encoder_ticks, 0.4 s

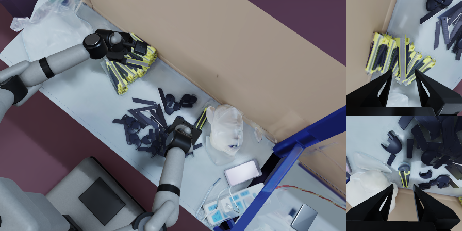R joints -61 28 -71 -69 -82 -40 -34, 553 -139 73, 41 -6 -91, -16 98 -14, 47. L joints -41 28 -30 -77 -24 48 -77, 579 228 106, 11 -19 -98, -86 -51 1, 53. Camera 318 -282 1368, 17 17 -97, 71 -71 0
1350,2361,1242,1258,1114,1592,1658,47,1579,2366,1711,1177,1777,2599,1177,53

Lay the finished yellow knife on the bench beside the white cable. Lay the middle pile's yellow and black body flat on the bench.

1379,2314,1258,1329,1057,1593,1695,46,1586,2317,1730,1252,1751,2558,1198,51
